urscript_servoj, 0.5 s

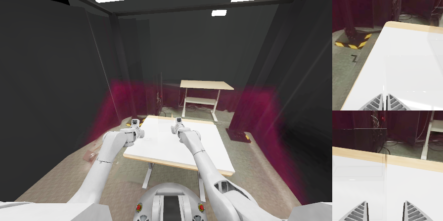R joints -58 9 -14 -89 2 -44 -12, 580 -51 86, 84 9 -53, 10 -100 -1, 45. L joints 69 14 4 -118 -36 64 30, 490 240 108, 78 5 -62, 6 -100 -1, 3. Base. Camera -117 27 664, 87 0 -50, 0 -100 0
servoj([-1.0170, 0.1494, -0.2516, -1.5603, 0.0293, -0.7708, -0.2162]) # right
rq_move(160) # right
servoj([1.2003, 0.2390, 0.0688, -2.0649, -0.6286, 1.1131, 0.5315]) # left
rq_move(249) # left
set_base([0.000, 0.000, 0.0000])

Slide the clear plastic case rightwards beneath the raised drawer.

servoj([-0.8732, 0.1685, -0.2254, -1.2678, 0.0393, -0.6312, -0.2136]) # right
rq_move(173) # right
servoj([1.2003, 0.2390, 0.0688, -2.0652, -0.6286, 1.1131, 0.5326]) # left
rq_move(255) # left
